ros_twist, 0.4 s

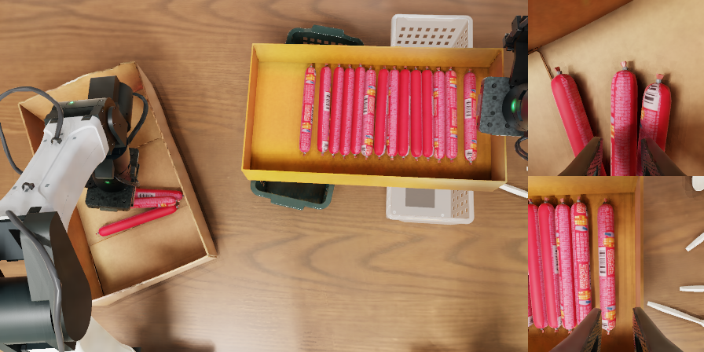R 386 -255 198, 33 -1 -94, -6 -100 -1, 20. L 288 320 47, -24 25 -94, 97 1 -24, 25. Camera 144 -3 875, 21 9 -97, 2 -100 -9

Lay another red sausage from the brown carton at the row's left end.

right_twist: {linear: {x: 0.000, y: 0.000, z: 0.000}, angular: {x: 0.00, y: 0.00, z: 0.00}}
right_gripper: {position: 0.020}
left_twist: {linear: {x: -0.020, y: -0.002, z: -0.036}, angular: {x: -0.02, y: 0.07, z: 0.00}}
left_gripper: {position: 0.025}
